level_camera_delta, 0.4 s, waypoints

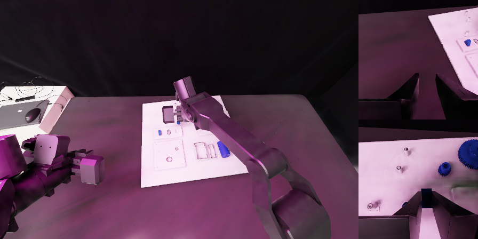R 12 481 394, -14 77 63, 99 6 14, 10. L -268 387 181, 10 64 76, 99 0 -14, 20. Camera 548, -2 80 60, 100 3 0

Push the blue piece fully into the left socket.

R439505448494500506490 L500500500500500500501
